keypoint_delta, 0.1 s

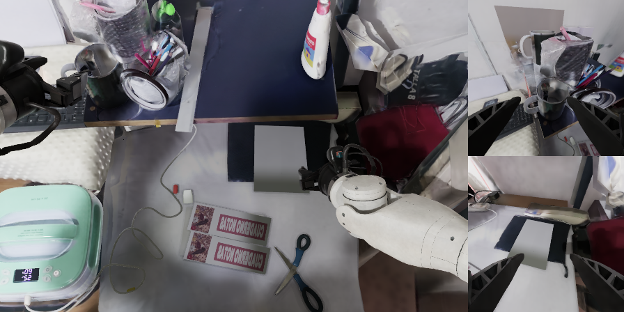R 204 889 424, -14 72 68, 98 -1 21, 81. L -297 567 460, 30 50 81, 94 -1 -34, 81. Camera 1051, 0 89 46, 100 0 0

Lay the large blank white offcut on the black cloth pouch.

R500500500495501499504500501 L522499514506507491499504499
